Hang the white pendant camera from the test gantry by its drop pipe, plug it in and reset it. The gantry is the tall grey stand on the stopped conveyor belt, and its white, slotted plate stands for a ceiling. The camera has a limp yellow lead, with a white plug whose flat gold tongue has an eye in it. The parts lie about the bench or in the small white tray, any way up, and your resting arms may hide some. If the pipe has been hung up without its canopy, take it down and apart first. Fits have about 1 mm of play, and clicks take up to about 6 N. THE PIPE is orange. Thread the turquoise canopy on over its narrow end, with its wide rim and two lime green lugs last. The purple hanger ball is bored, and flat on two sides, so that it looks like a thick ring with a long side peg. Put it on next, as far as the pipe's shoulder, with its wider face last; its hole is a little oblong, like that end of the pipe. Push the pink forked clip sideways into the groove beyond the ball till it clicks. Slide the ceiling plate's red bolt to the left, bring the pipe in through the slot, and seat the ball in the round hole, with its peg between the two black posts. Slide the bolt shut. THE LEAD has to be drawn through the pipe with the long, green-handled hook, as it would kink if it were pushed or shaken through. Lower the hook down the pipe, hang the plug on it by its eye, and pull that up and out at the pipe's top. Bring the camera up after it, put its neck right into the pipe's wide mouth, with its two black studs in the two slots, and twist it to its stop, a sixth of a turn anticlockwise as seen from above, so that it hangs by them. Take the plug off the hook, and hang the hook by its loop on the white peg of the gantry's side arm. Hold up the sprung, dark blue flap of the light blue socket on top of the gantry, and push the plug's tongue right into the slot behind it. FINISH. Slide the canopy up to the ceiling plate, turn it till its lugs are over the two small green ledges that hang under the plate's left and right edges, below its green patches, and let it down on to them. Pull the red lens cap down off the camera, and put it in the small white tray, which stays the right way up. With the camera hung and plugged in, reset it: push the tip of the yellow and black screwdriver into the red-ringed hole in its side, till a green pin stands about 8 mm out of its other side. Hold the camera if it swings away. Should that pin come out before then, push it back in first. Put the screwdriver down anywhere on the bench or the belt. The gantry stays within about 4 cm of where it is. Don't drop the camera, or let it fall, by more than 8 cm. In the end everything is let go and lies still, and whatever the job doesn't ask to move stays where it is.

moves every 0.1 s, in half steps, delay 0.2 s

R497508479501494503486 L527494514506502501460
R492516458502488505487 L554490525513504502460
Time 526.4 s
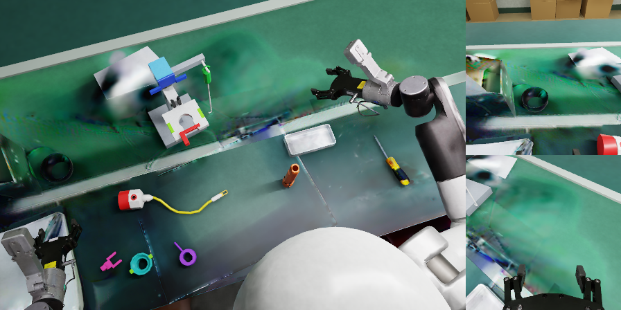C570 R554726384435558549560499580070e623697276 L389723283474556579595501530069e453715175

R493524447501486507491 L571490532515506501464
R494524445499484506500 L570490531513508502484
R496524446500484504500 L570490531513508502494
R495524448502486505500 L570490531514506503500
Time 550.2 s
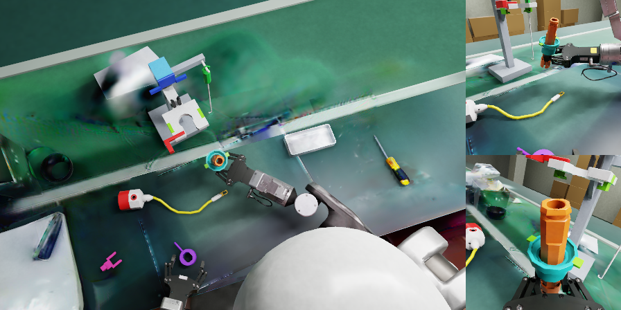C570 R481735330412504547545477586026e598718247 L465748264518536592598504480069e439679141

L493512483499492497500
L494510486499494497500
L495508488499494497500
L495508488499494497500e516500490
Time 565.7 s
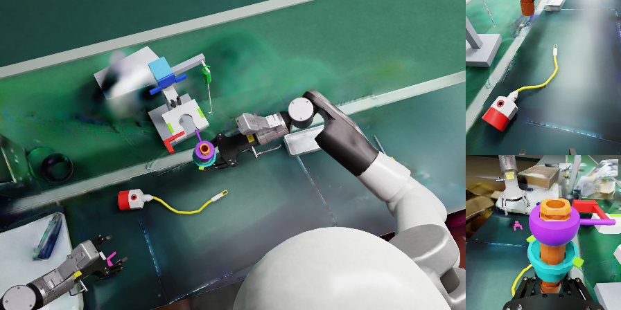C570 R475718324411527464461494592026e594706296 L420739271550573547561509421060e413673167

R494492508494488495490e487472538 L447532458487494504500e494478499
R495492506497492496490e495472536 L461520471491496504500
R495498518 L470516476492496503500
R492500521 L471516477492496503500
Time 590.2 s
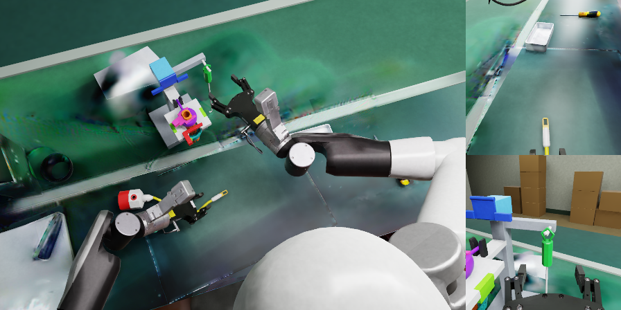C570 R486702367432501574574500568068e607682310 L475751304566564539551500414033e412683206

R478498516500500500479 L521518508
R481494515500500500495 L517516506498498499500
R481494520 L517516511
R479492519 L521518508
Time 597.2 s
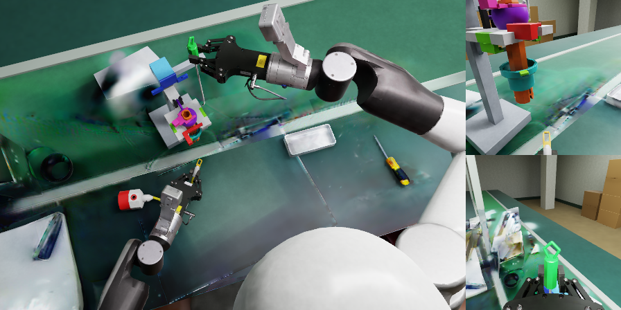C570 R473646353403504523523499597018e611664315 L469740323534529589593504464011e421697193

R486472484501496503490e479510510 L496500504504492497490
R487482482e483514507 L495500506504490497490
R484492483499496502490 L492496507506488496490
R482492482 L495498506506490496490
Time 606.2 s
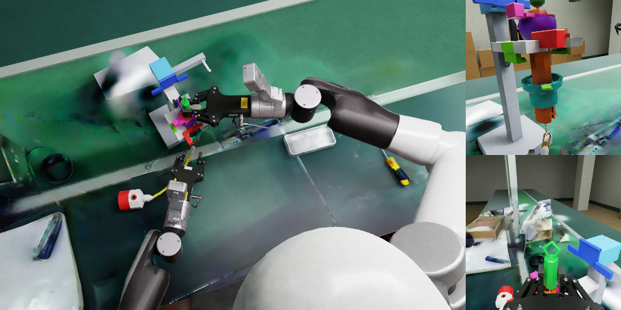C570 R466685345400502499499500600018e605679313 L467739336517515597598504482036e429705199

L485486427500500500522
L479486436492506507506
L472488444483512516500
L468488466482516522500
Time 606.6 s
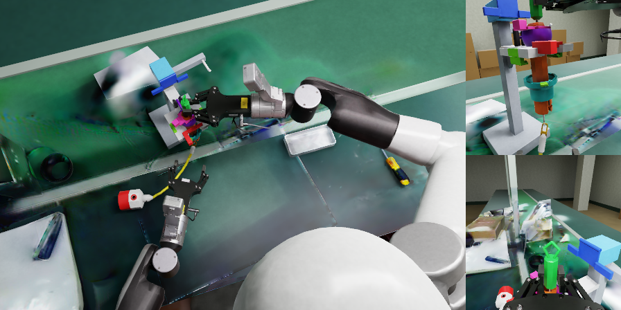C570 R466685345400502499499500600018e605679313 L465737325519516597598505481068e425701192

L468494484481518524500
L468498493479518523500
L469498495479518523500
L470498496479518523500e481474511
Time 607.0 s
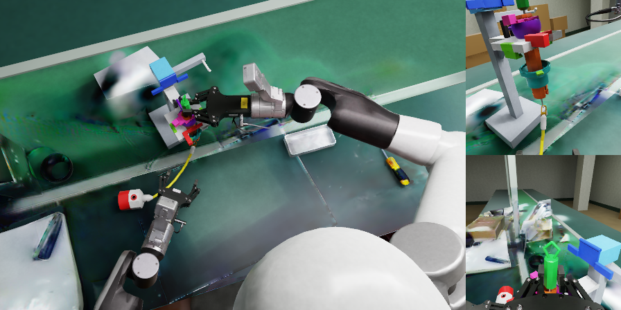C570 R466685345400502499499500600018e605679313 L460737318526534590593515467069e417692187

L471500495481518524500e484476514
L470496498481518524500
L469500495478518525500
L468500497479518523500
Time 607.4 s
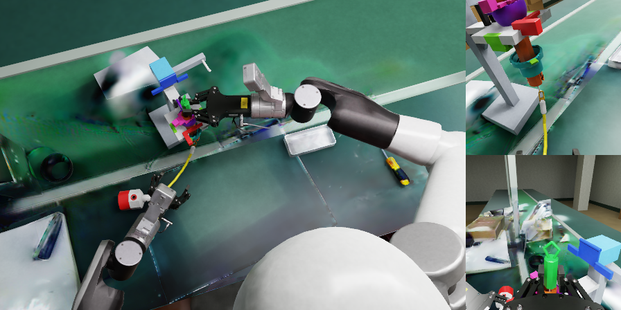C570 R466685345400502499499500600018e605679313 L455738316532552579584523451069e413686189

L468502497481518524500
L468502497481518524500
L470502496479518523500
L470500498479518523500
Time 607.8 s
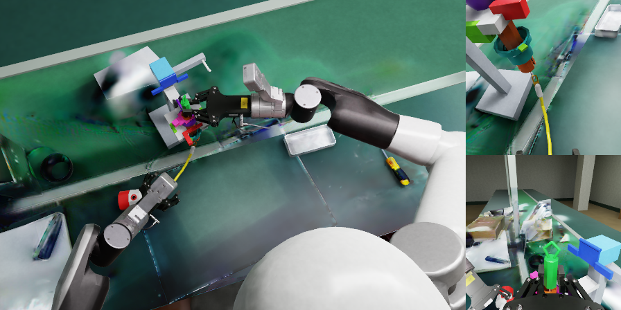C570 R466685345400502499499500600018e605679313 L449739314532569565572527436069e409680195

L471500499479518523500
L471500499479518523500
L471500499479518523500
L470502498480520526500
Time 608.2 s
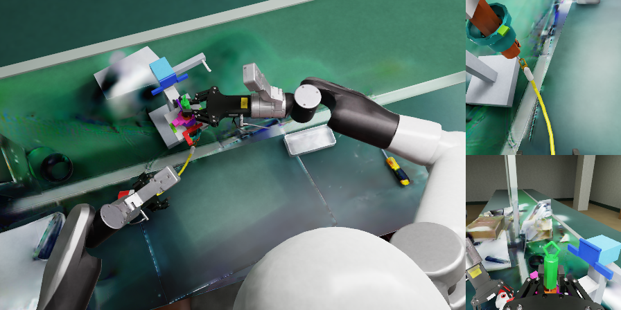C570 R466685345400502499499500600018e605679313 L444741311527583548558526423069e408674204

L470502496480520526500
L472502497479518523500
L472500497479518523500e508474551
L472502497479520523500
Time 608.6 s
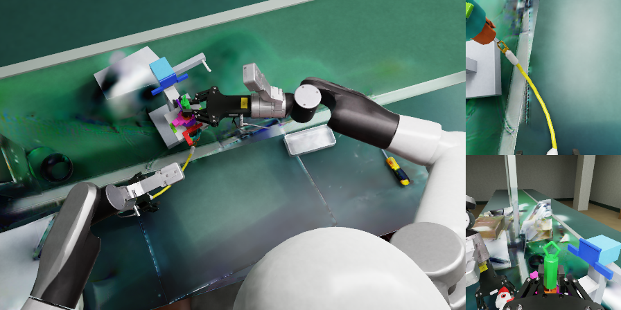C570 R466685345400502499499500600018e605679313 L438742309518594531542521412069e407668214

L474502498479520523500
L484500501488510514500
L486498502489510512500
L479502496486512515500e511458537
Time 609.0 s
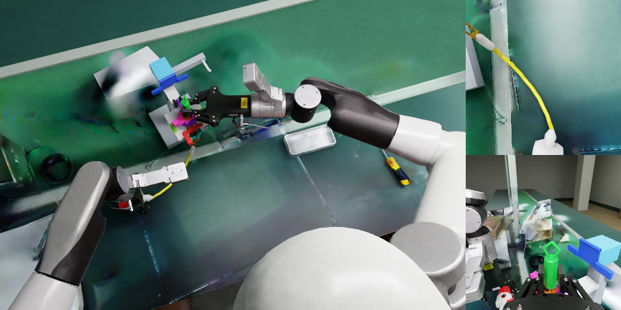C570 R466685345400502499499500600018e605679313 L433743308506599515528513405069e409662223

L484502501488512514500e511452539
L485498504495506511500
L488498501494506508500
L487500498490508511500
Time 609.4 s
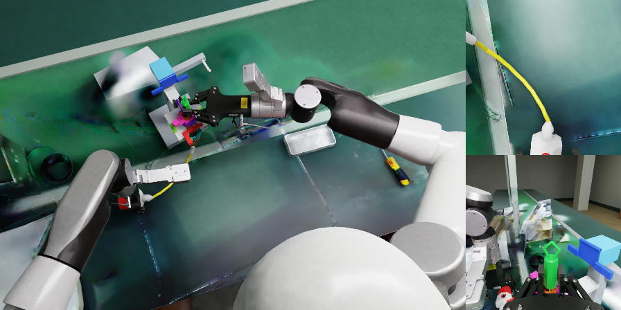C570 R466685345400502499499500600018e605679313 L430743307499600506520506402069e411656230

L485500499489510512500e517464533
L485502499491510513500e519458534
L483496503495506511500
L496498504
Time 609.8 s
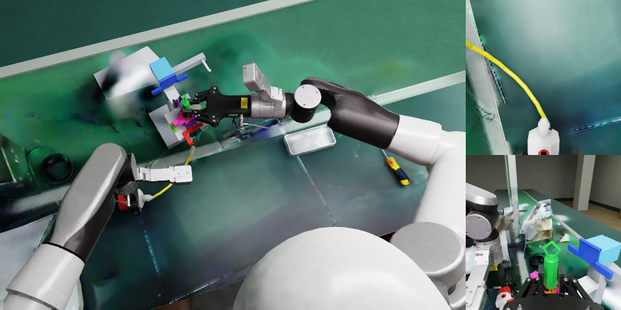C570 R466685345400502499499500600018e605679313 L428744306493600499514500401069e413652234

hold
hold
hold
hold
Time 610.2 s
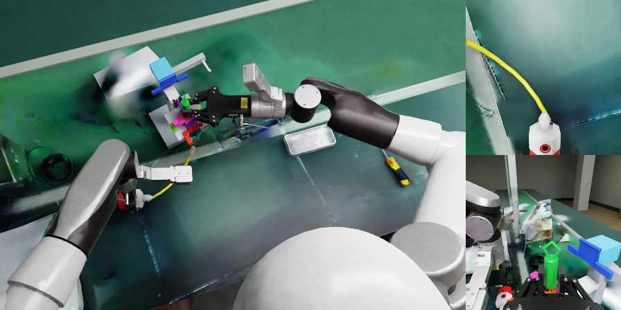C570 R466685345400502499499500600018e605679313 L427744306489599498512499401069e415650236

L497516501
L495534502
L496528500
L498524499500502500500e505494507
L496524503e506492510
L493524501
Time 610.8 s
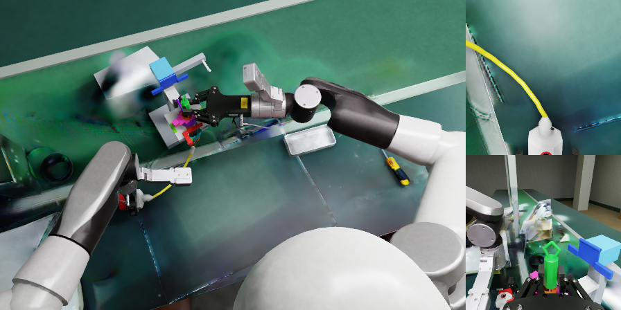C570 R466685345400502499499500600018e605679313 L427749306490599498512499401069e416652237

L496514503
L500514500
L499514502
L498516499e505492507
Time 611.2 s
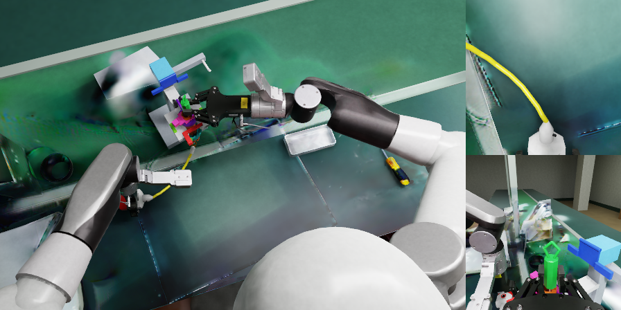C570 R466685345400502499499500600018e605679313 L426752307490599498512499401069e417652239

L498516499e505490507
L495510502
L496512503
L499510502
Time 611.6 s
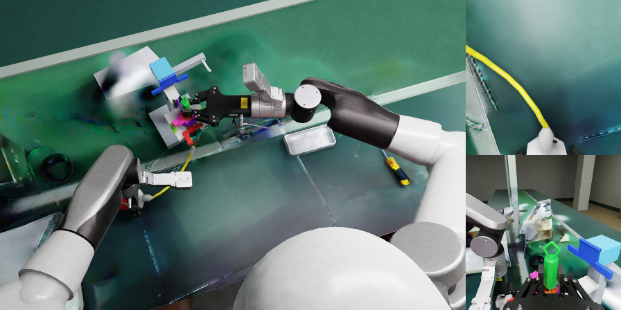C570 R466685345400502499499500600018e605679313 L426755306490599498512499401069e418651240

L500504500
hold
hold
L500500500502500501460
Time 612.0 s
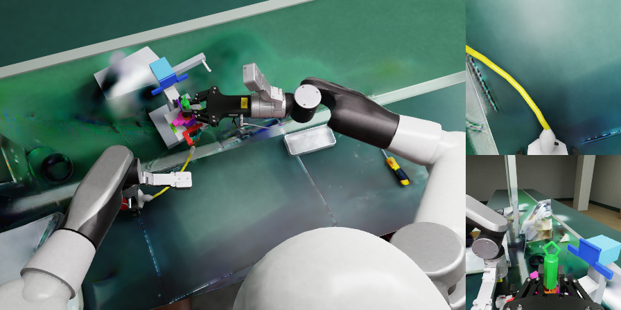C570 R466685345400502499499500600018e605679313 L426756307490599498512499401069e418652240

L500500500502500501460
L498500499500500500460
L497500501500500500460
L499500502500500500460
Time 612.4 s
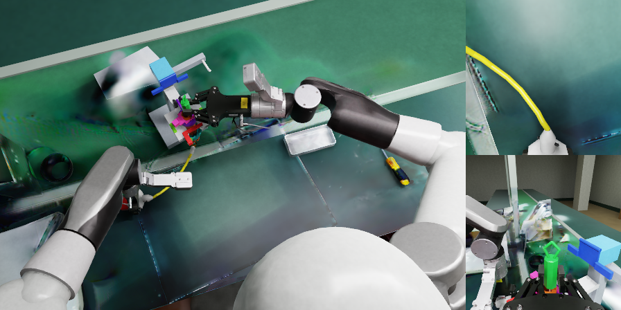C570 R466685345400502499499500600018e605679313 L426757307490599498512500401052e418652240

L500500500500500500460
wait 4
R500486500 L502480501
R502470501 L504458502501500498490
R503458504500502500490 L508458511505496494490
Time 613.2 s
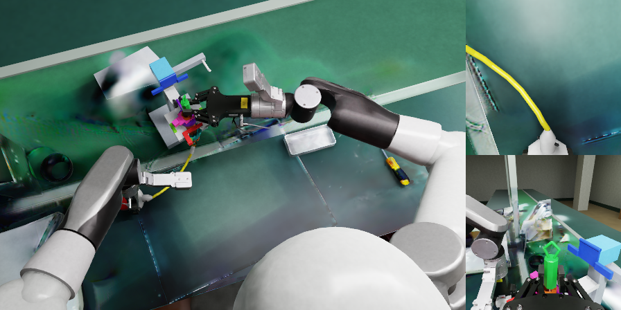C570 R466685345400502499499500600018e605679313 L426756306490599498512499401052e418652240

R502458505 L512472517510494489490
R501460503502502501490 L514486516511494488490
R501460503 L518490518509494487490
R502458501502502501490 L521494517510492485490e496498494
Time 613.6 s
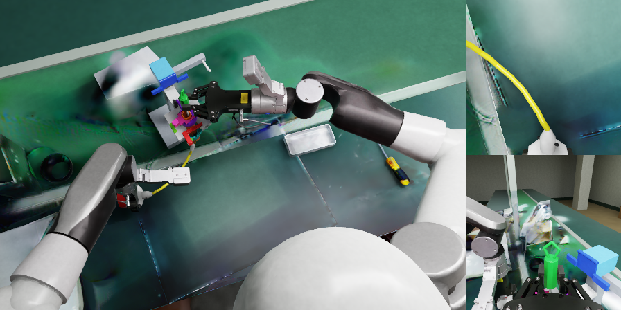C570 R466678345400502500500501600018e606677314 L427750308494600501514502401052e416649238

R501458503 L520496519510492485490e495500493
R501458503502504501490 L512496517509492487490
R501458503 L517496520510492485490
R503458499 L518496518510492485490
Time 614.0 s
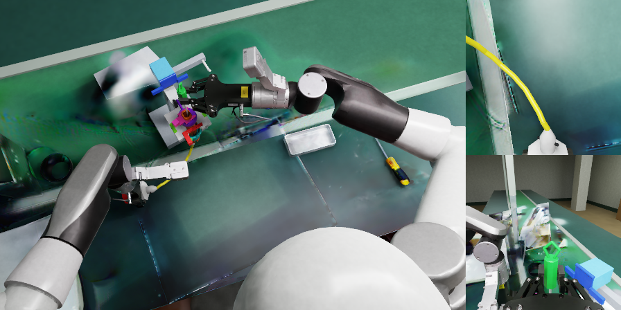C570 R466671345400502501501500600018e606675314 L431749311504600508520507402052e415650236

R504460502 L520496519510492485490
R501460503502502501490e497502501 L519496521511492483490
R501458503500504500490e497502501 L519496521511492483490
R500452500 L522496522513488482490
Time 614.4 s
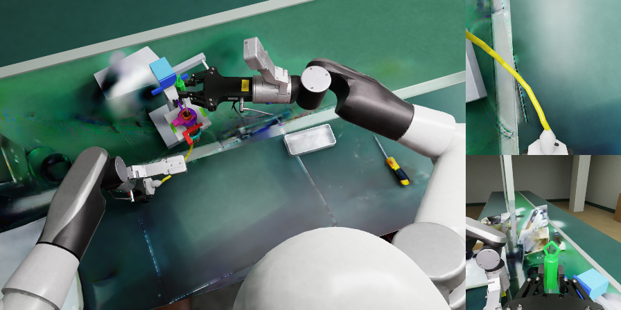C570 R466663345400502502502500600018e606673315 L435749315514598515526511404052e413652233

R500446500501502503490 L527494527515488479490
R498436499503504504490 L533494528515488474490
R499436497 L533494532518484473490
R499436497502502501490 L532494534519484471490
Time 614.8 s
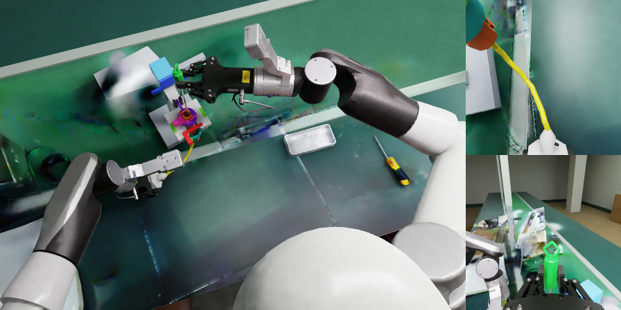C570 R466654345400502505505500600017e605672316 L440748319526593525534516407052e412656230

R500440500502504501490 L536494531517486471490
R499442497 L533494532517484471490
R499446497501504503490 L533494532519484471490e502548479
R500450500 L532496530519484471490e505550478
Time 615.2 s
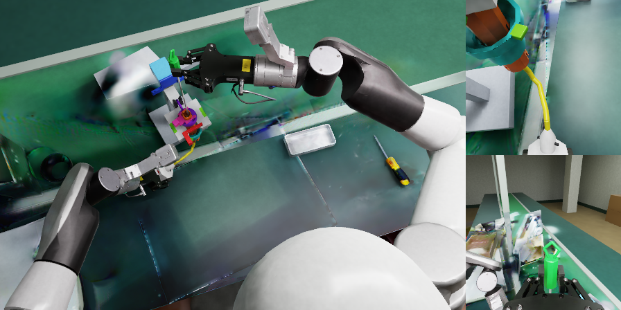C570 R466643345400503507507500600017e603670318 L447747326540582540548519414052e411663227

R501452498502504501490 L532496530519484471490
R500456500e483500507 L529498528517484471490
R500458496501502503490e483502507 L529498526517484471490
R501464498499504502490 L529498523519486471490
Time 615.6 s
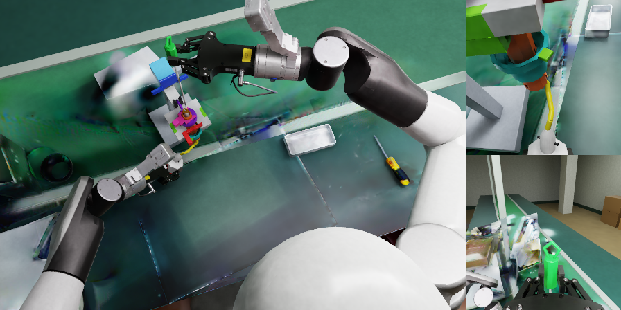C570 R466635346401502511511500599017e601668319 L453746332550567555560519423052e412672223

R500468500 L530498524519486471490
R499468497502502501490 L529500523517484471490
R501472498501504503490 L529500522517484471490
R501478498 L528502521517484471490
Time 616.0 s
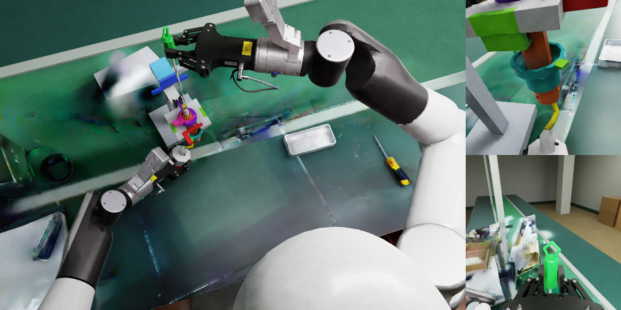C570 R466629345401502513513500599017e598668321 L459746337555548568572515432052e415680221

R501482498500504500490 L526500520519484471490
R500486500 L528502521519486471490e542558497
R500488496502502501490 L526502520516486472490e545556500
R501492498 L519502512510490480490
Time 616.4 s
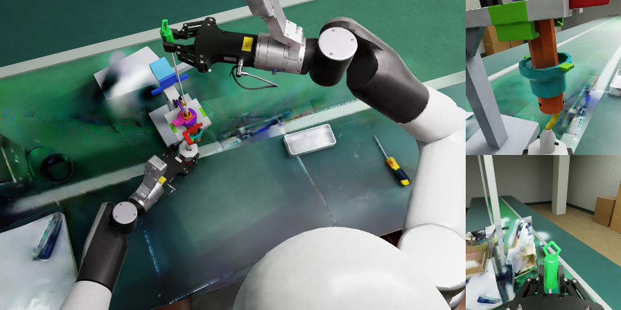C570 R466625346401502516516500599017e597667321 L464746341555527579581508442052e420689220

R501474498499502502490 L512480511508492484490
R501454498 L509454513511490483490
R501464498 L510462512508494488490
R500484500 L504484504504498496490
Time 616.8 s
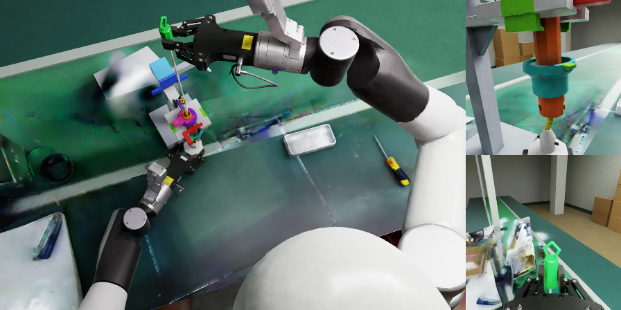C570 R466622345402502517517501598017e596666322 L467745344552514585585501448052e426696220

R500496500 L499494502
L499494502
L501494503
L498494504
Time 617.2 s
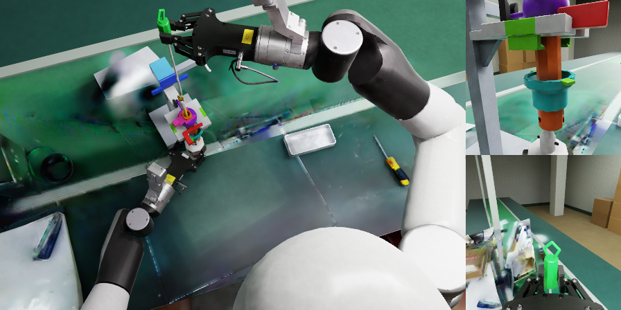C570 R466619345402502517517500598017e594665323 L468742344551510586586500449052e426697219

L499494502
L499496502
hold
hold
hold
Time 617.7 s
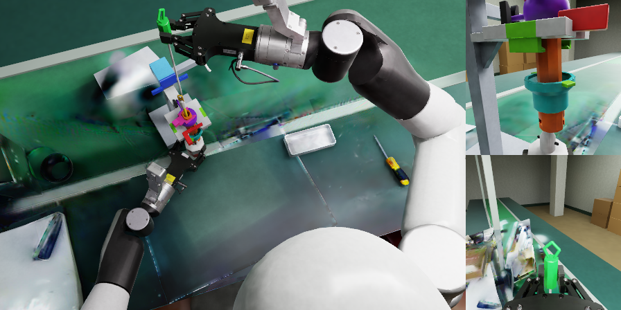C570 R466619345402502517517500598017e594665323 L468741344550510586586500449052e426697219

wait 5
R500496500503502499490 L505496498497498496490
R501490498 L512490495495494493490
R502486496 L512486495496496494490
R501482498 L507484495
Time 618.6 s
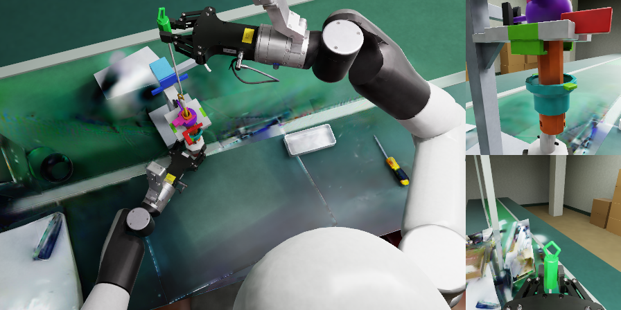C570 R466618345402502518518500598017e594664323 L469741344549510587587498451052e426697219

R500480500 L501482498
R500478500 L500480500
R500480500 L497480501
R499480502 L498480499
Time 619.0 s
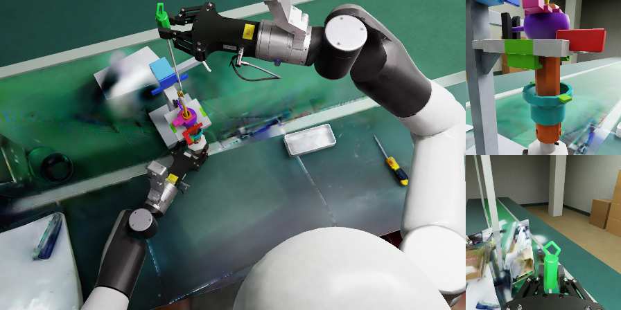C570 R466615345402502518518499598018e593663323 L470738344549510587587495452052e424696217

R500480500 L498480499
R500478500 L497480501
R500486500 L497486501
R500494500 L498494499
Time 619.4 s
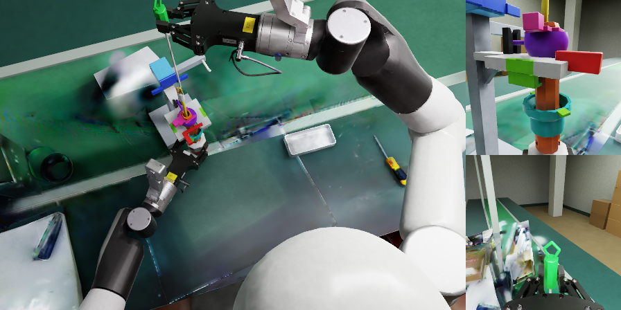C570 R466611345402502518518499598018e591661324 L470734344549510587587495452052e423695216

hold
hold
hold
hold
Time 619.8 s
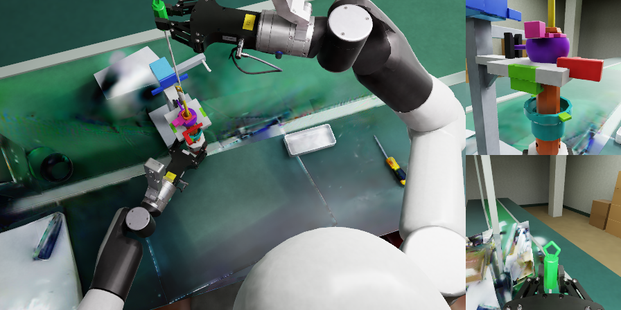C570 R466610345402502518518499598018e590661325 L470733344548510587587495452052e422695215

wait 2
R500500500499492502490 L499498502500486500490
R500500500499486502490 L499498502499472502490
R502504505498486499490 L506500496499470502490
R500506504498486499490 L504502496499472502490
R500504504500486500490 L506502496500472500490
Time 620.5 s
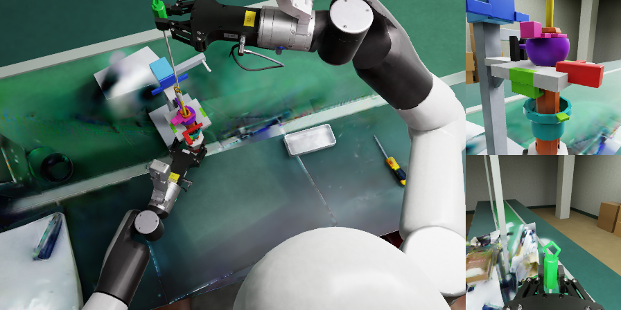C570 R466609344401501511511500599018e591661324 L468732345536510593593496464052e423696214

R500504504500484500490 L508502497500472500490
R500504504498484499490 L510500498500472500490
R498504504498486499490 L507500499500470500490
R497502501501484498490 L507500499500470500490e544536502
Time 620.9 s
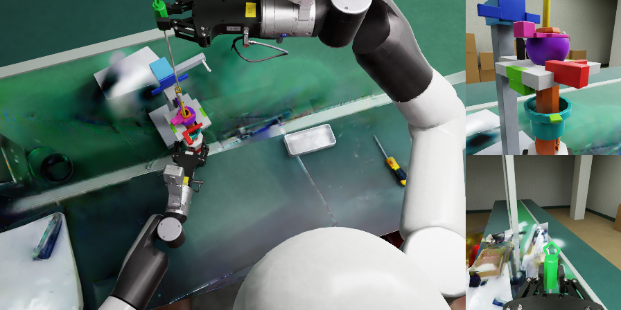C570 R466609345400500500500500600018e590660325 L468733344514511598599497486052e426700212

R497502501501484498490 L509500500500472500490e547536504
R497502501500484500490 L506500501501470498490
R497502501500484500490 L506500501500470500490
R497504501500484500490 L505500503500470500490
